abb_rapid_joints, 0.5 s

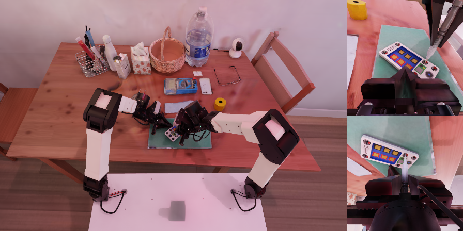R joints 42 96 51 -9 -15 -22, 261 -6 74, 21 55 -81, -93 36 0, 11. L joints -21 124 67 -16 63 64, 311 23 25, -21 -89 -41, -97 15 17, 0. Camera -165 32 923, 51 -2 -86, -1 -100 2
T_ROB_R: MoveAbsJ [42.3,95.6,50.8,-9.1,-15.4,-22.4], vmax, fine, tool0;
T_ROB_R: g_MoveTo 11.1;
T_ROB_L: MoveAbsJ [-20.8,124.3,67.2,-16.1,63.1,63.7], vmax, fine, tool0;
T_ROB_L: g_MoveTo 0.0;

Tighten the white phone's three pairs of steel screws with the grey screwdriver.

T_ROB_R: MoveAbsJ [51.0,94.3,48.4,-6.0,5.5,5.9], vmax, fine, tool0;
T_ROB_R: g_MoveTo 0.0;
T_ROB_L: MoveAbsJ [-20.7,124.6,67.2,-16.1,61.0,63.9], vmax, fine, tool0;
